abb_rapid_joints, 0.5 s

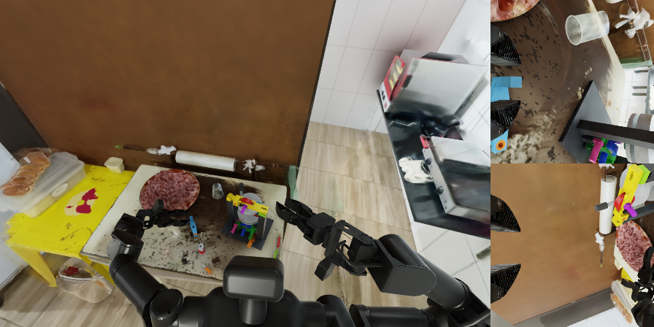R joints -154 -88 86 -145 1 -28 49, 280 -88 594, 71 65 -28, -55 76 34, 36. L joints 108 126 58 -43 85 -34 -62, 525 355 58, 34 -79 -50, -92 -40 1, 40. Camera -121 26 1207, 68 1 -73, 4 -100 2
T_ROB_R: MoveAbsJ [-154.1,-88.4,86.2,-145.0,1.4,-27.9,48.6], vmax, fine, tool0;
T_ROB_R: g_MoveTo 36.5;
T_ROB_L: MoveAbsJ [107.9,125.8,58.1,-43.2,84.9,-34.4,-62.2], vmax, fine, tool0;
T_ROB_L: g_MoveTo 40.4;

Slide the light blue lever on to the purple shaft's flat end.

T_ROB_L: MoveAbsJ [108.9,126.8,58.5,-41.9,85.3,-34.9,-62.1], vmax, fine, tool0;
T_ROB_L: g_MoveTo 39.7;
